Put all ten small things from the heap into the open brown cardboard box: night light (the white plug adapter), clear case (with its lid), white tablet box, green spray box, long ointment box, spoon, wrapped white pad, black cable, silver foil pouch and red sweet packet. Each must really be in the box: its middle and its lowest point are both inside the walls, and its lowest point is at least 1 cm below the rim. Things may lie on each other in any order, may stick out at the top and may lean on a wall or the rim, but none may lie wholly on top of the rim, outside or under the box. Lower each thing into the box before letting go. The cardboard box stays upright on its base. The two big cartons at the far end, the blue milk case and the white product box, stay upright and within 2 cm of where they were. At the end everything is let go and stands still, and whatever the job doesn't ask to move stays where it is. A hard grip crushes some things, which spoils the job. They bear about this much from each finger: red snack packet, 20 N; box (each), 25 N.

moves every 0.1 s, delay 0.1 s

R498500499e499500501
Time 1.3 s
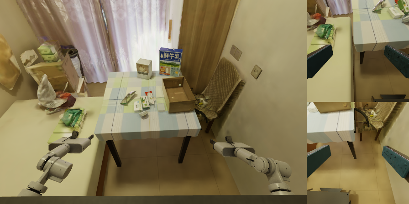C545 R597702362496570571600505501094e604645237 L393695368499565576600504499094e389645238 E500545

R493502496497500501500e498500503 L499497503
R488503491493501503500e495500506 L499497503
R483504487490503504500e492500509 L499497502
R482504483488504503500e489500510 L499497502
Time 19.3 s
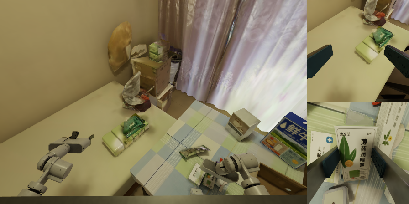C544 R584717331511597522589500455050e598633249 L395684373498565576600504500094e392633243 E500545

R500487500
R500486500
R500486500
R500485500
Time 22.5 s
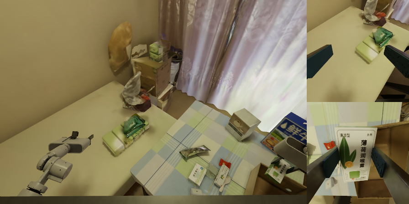C544 R650676321505600507571502429050e630627258 L394684373498565576600504500094e392633243 E500545

R493597405480494497500e466514443
R491583400480493497500e468508446
R490561412484493498500e474503457
R493535443490495499500e484500473
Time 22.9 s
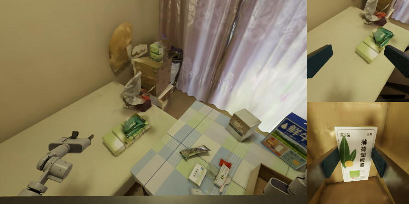C544 R649713283510597480576480438050e618632237 L395684373498565576600504500094e392633243 E500545

R497513477496498500500e494499490
R499502496
hold
hold
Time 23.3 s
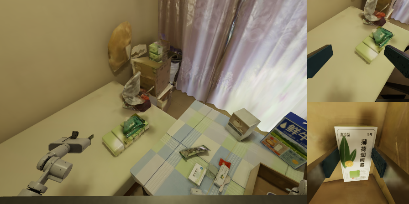C544 R646720273510596474578476442050e614633231 L395684373498565576600504500094e392633243 E500545

hold
R500501500500500500514
R500502500500500500512
R500495500500500500505
R500488500
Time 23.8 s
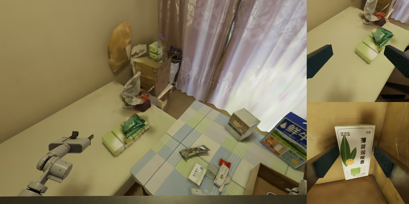C544 R646720273511596474578476442063e614633231 L395684373498565576600504500094e392633243 E500545

R500485500
R500491500
R500497499
hold
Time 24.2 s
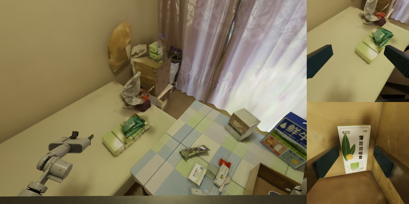C544 R646716273511596475578476442062e615632231 L395684373498565576600504500094e392633243 E500545

hold
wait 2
R501493514501501498500e501500508
R503473548506503495500e504501528
R505447584512505492500e508500549
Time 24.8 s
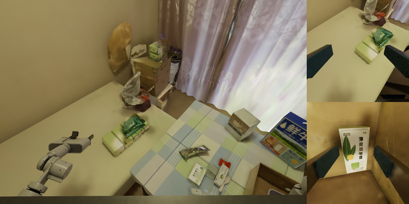C544 R647713278512596476577476441062e615632234 L395684373498565576600504500094e392633243 E500545

R507426599516508489500e511496563
R507416594517510489500e512490565
R505423573515510491500e510487556
R504448545510507494500e506490536
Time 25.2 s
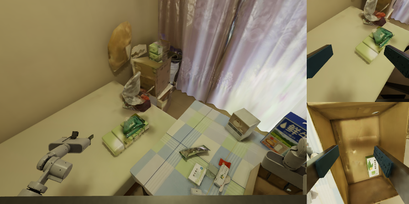C544 R648683315524597495565480427062e619631256 L394684373498565576600504500094e392633243 E500545

R502479517504503497500e503495514
R500495503
hold
hold
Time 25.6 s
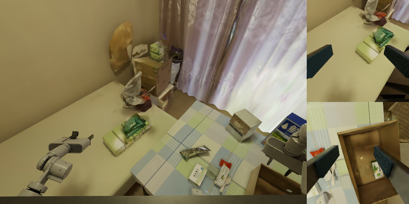C544 R649674323528596500561483423062e620629264 L395684373498565576600504500094e392633243 E500545

hold
R494504500500498501500e498501498
R478515501498494502500e491503495
R457529500496489504500e481505491
R436540497495484506500e473507486
R417545493495480507500e467507483
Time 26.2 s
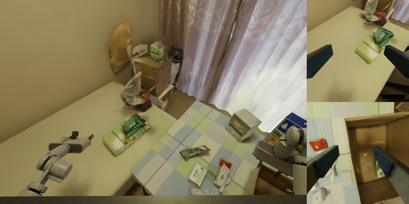C544 R636682323524597500570482431062e615630261 L395684373498565576600504500094e392633243 E500545

R403545488495478508500e464506481
R394541483496478509500e463504481
R392533479497478510500e464502481
R397524477499479510500e467500482
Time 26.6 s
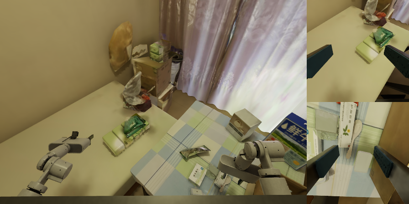C544 R596701317513599499590488458062e601633253 L395684373498565576600504500094e392633243 E500545

R411515477500482509500e473499484
R431508480500487507500e479498488
R458503488500492505500e488498493
R484500496500497502500e496499497
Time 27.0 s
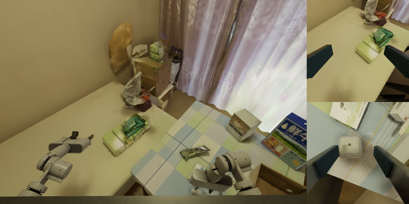C544 R562707307501600500598499481062e591632247 L395684373498565576600504500094e392633243 E500545

R497500499
hold
hold
hold
R499505500500499500517
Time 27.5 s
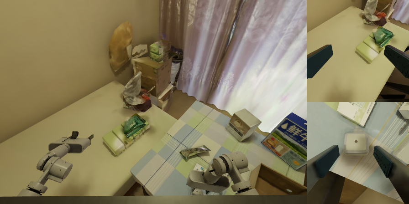C544 R559707307500600500598500482062e590632247 L395684373498565576600504500094e392633243 E500545

R499510498500499500517
R499511498500499500509
R499508498
R500507499
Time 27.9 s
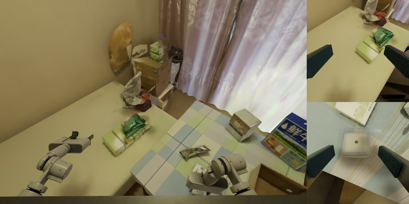C544 R559710306500600500599500483079e590632246 L395684373498565576600504500094e392633243 E500545

R500508500
R500508500
R500507500
R500506500
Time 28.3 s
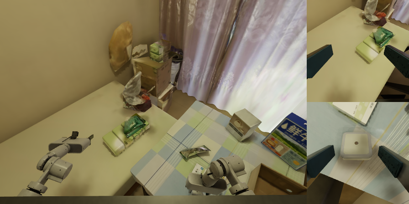C544 R559714306500600500599500483079e590632246 L395684373498565576600504500094e392633243 E500545

R500505500e505500501
R500505500e505500502
R500504500
R500504500
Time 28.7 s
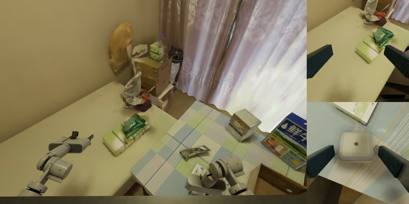C544 R559716306500600500599500483079e590632246 L395684373498565576600504500094e392633243 E500545

R500504500
R500503500
R500502500
R500502500
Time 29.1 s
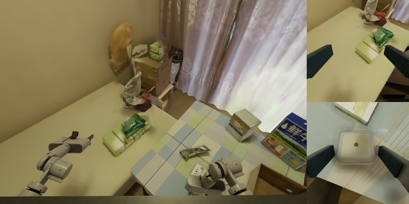C544 R559718306500600500599500483079e590632246 L395684373498565576600504500094e392633243 E500545

R500502500
R500502500
R500502500
R500502500
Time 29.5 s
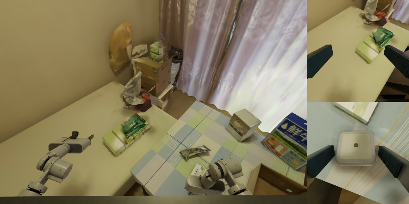C544 R559719306500600500599500483079e590632246 L395684373498565576600504500094e392633243 E500545

R500502500
R500502500
R500502500
R500502500
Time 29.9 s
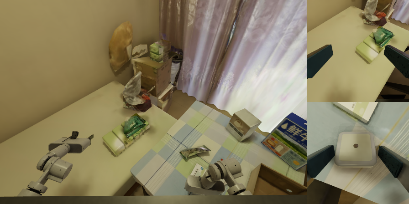C544 R559720306500600500599500483079e590632246 L395684373498565576600504500094e392633243 E500545

R500502500
R500502500
hold
hold
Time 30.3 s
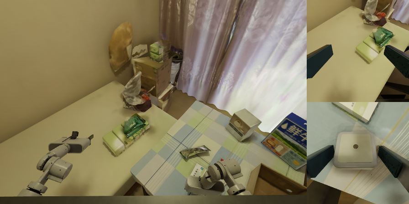C544 R559721306500600500599500484079e590632246 L395684373498565576600504500094e392633243 E500545

hold
hold
R500499500500499500460
R500499500500499500460
R500500500500500500460
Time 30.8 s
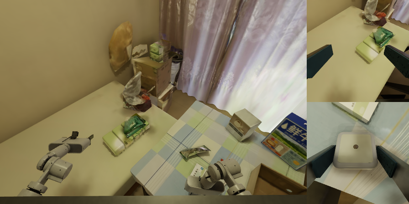C544 R559721306500600500599500484065e590632246 L395684373498565576600504500094e392633243 E500545

R500500500500500500460
R500499500500500500460
R500499500500500500460
R500494500
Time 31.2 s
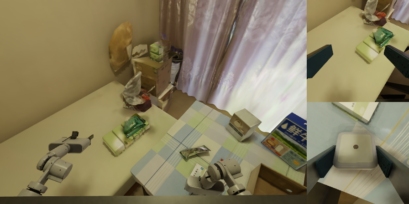C544 R559721306500600500599500484062e591632246 L395684373498565576600504500094e392633243 E500545

R500488500
R500485500
R500485500
R500485500
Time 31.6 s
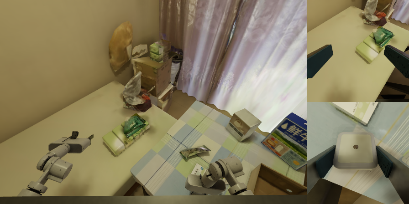C544 R559716306500600500599500484062e591632246 L394684373498565576600504500094e392633243 E500545

R500492500
R500498500
hold
hold
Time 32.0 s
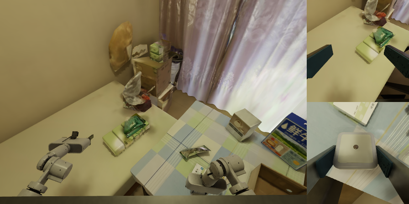C544 R559714306500600500599500484062e592633247 L394684373498565576600504500094e392633243 E500545

R508498502500501500490e504500501
R531493506498504499490e515501505
R559484511497508498490e528501510
R579473517497511498490e539500514
R589462519498511498490e546497518
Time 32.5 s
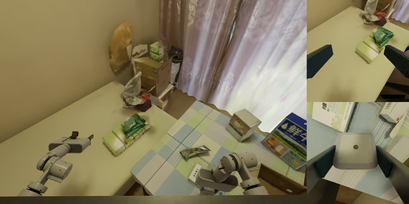C544 R576709309501600496597498476062e599633249 L395684373498565576600504500094e392633243 E500545

R590451521500509499490e550493519
R583444518502507499490e550490518
R571444515504505498490e545488515
R552454510504502498490e535488511
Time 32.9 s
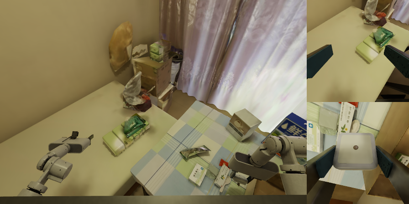C544 R611689318502600497593497464062e618630257 L395684373498565576600504500094e392633243 E500545

R531471505503501499490e521492507
R512488502e508496503
R502497500
hold
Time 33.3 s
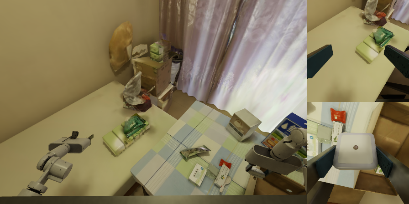C544 R623678320504600501592497462062e627627259 L395684373498565576600504500094e392633243 E500545

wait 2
R520505491499501497490e507499491
R564514471498504491490e524497468
R596514456497506486490e535492453
R581507461497504488490e529490461
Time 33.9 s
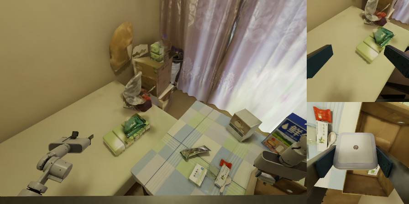C544 R640682313512599499591489459062e632627253 L395684373498565576600504500094e392633243 E500545

R536501482499501494490e513494482
R507499496
hold
hold
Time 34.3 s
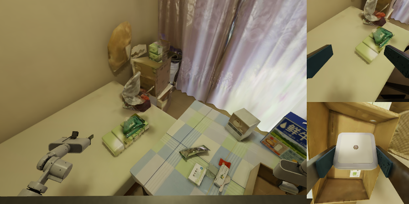C544 R655683306520598497588480457062e638625244 L395684373498565576600504500094e392633243 E500545

hold
R495506498500500502490e496501496
R483523491501501506490e486506484
R467541482503502510490e473511469
R455553471504504513490e462512456
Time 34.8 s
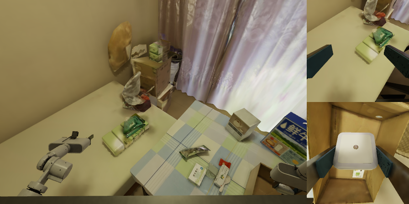C544 R650689304515599498589486457062e634626239 L394684373498565576600504500094e392633243 E500545

R450555463504507514490e456508450
R452551457504510512490e454503449
R459543457503511510490e457498453
R470531462502510507490e465495463
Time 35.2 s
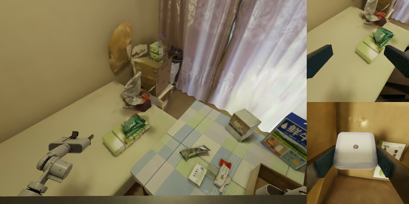C544 R631711288497600504585505447062e618629220 L395684373498565576600504500094e392633243 E500545

R483517476502507504490e478495477
R493506490501503501490e491497490
R498501498
hold
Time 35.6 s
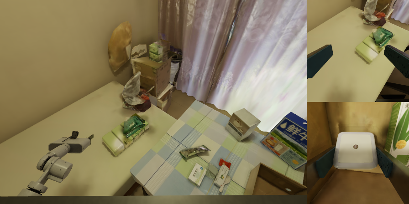C544 R625718279492599506579510440062e610628211 L395684373498565576600504500094e392633243 E500545

hold
hold
R500501500500500500514
R500502500500500500512
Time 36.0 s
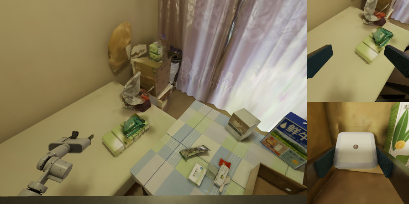C544 R625718279492599506579510440063e610628210 L395684373498565576600504500094e392633243 E500545

R500495500500500500509
R500488500
R500485500
R500486499
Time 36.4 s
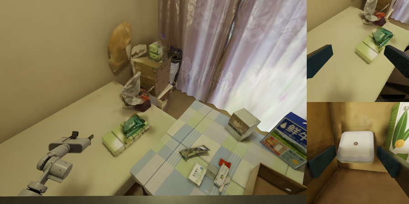C544 R624715280492599507579510440073e610628210 L395684373498565576600504500094e392633243 E500545

R500489500
R500494500
hold
hold
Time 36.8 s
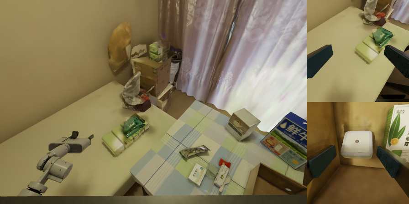C544 R624712280492599507579510440073e611628210 L395684373498565576600504500094e392633243 E500545

hold
R505497506499500499500e505502508
R517486521497499497500e517506526
R534471538496499493500e529509547
R546457547496500490500e536506559
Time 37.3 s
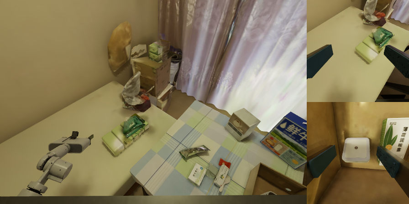C544 R629708285495600503580506440073e615629218 L395684373498565576600504500094e392633243 E500545

R550449546496503489500e537500562
R545450538497505490500e532495555
R529465523499504493500e520494535
R512485510500502497500e508497514
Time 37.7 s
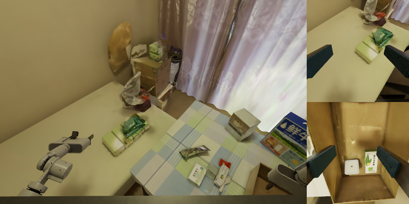C544 R647689302509600498577492437073e628630239 L394684372498565576600504500094e392633243 E500545

R502496502
hold
hold
hold
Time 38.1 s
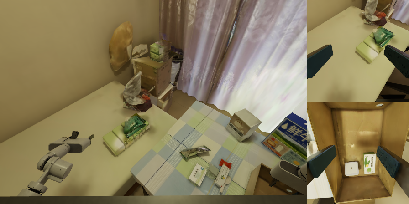C544 R649687303511599498576490436073e628629244 L395684373498565576600504500094e392633243 E500545

R485503514502501502500e491502510
R449507546505502507500e472507531
R420503572508502511500e457506549
R430496563508500509500e463502541
R468495529504499504500e483500518
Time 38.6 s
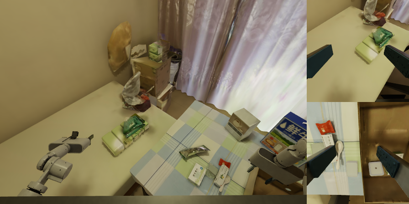C544 R626688322500600505575503434073e619631254 L394684372497565576600504500094e392633243 E500545

R494498506
hold
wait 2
R494505502500501500500e495500501
R476520505498502501500e483501504
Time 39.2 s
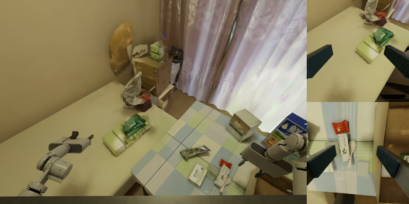C544 R621688327499600507575506434073e613631259 L395684373498565576600504500094e392633243 E500545

R453536508495502502500e468501509
R432546510494500502500e457499513
R417547511496497501500e451497513
R411540509498493499500e450493513
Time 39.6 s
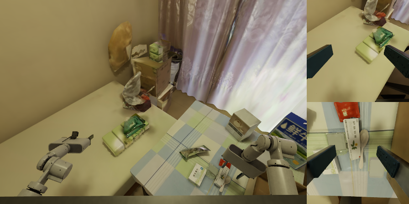C544 R600704329497600500573502432073e601631262 L395684373498565576600504500094e392633243 E500545

R416530507499491498500e454491512
R431519507501491498500e464490511
R457509505502494498500e478493506
R483502502501497499500e491497502
